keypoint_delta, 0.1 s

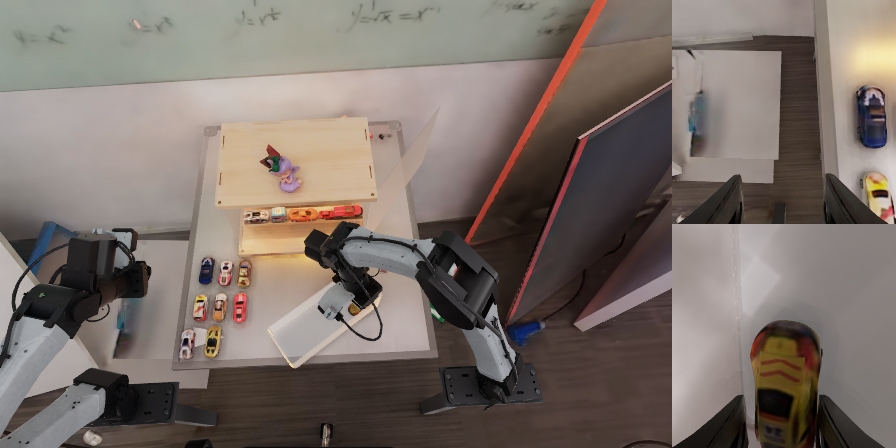R 72 935 297, 22 96 -16, -64 27 72, 36. L -412 804 317, -3 83 56, 100 1 3, 40. Camera 956, 1 88 47, 100 -1 0

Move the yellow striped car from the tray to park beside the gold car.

R497506503495502495489502502 L502491497518496498509498507
